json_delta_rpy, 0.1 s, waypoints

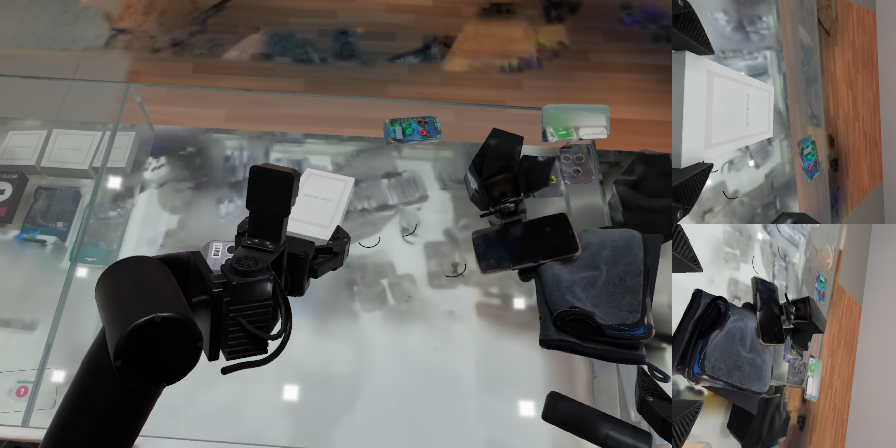R 372 -344 177, 79 18 -58, 25 -97 3, 103. L 542 96 128, 74 -14 -66, -17 -99 2, 92. Camera 164 27 804, 49 3 -87, 7 -100 0

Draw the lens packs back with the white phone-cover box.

{"left": {"position": {"x": 32.6, "y": -75.2, "z": -16.4}, "rotation": {"roll": 0.0, "pitch": -6.0, "yaw": -6.1}, "grip": 0.49}}
